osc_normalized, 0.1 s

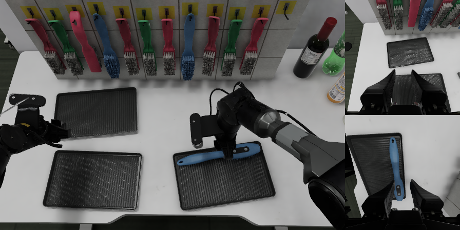R 308 -94 95, 4 6 -100, 100 9 5, 38. L 310 336 169, 56 -4 -83, -7 -100 1, 38. Camera -6 -2 853, 46 4 -89, 3 -100 -3

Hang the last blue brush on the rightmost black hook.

[-0.012, 0.005, -0.014, -0.016, 0.009, 0.020, 0.23, 0.000, 0.000, 0.000, 0.000, 0.000, 0.000, 0.24]
